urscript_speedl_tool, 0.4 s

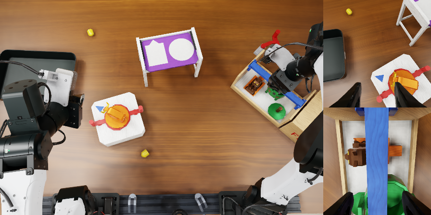R 358 791 343, -16 98 16, 71 0 71, 51. L -221 653 237, 17 71 69, 97 0 -24, 36. Camera 903, 0 95 30, 100 0 0

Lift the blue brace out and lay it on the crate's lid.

speedl(in_tool([-0.001, 0.000, 0.018, 0.00, 0.00, 0.00]), a=5) # right
rq_move(117) # right
speedl(in_tool([0.000, 0.000, 0.000, 0.00, 0.00, 0.00]), a=5) # left
rq_move(158) # left
